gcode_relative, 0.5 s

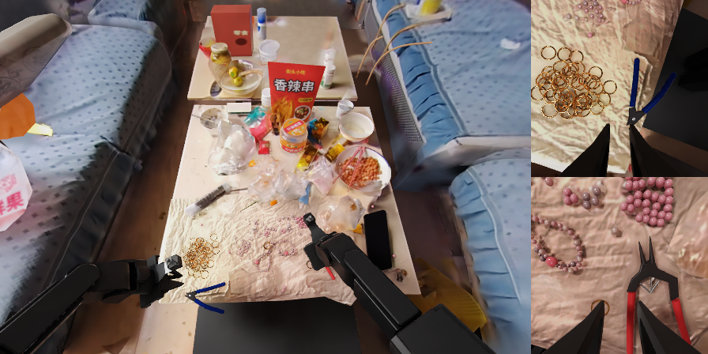R 378 -118 46, 20 10 -98, 45 -89 0, 32. L 294 267 92, 10 -49 -86, -93 -36 10, 19. Base. Camera 216 27 771, 50 1 -87, 0 -100 -1

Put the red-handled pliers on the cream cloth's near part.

T1 G91 G1 X4.3 Y-8.2 Z-5.6 A1.3 B-2.4 C0.2 S31.0
T2 G91 G1 X0.0 Y0.0 Z0.0 A0.0 B0.0 C0.0 S19.6
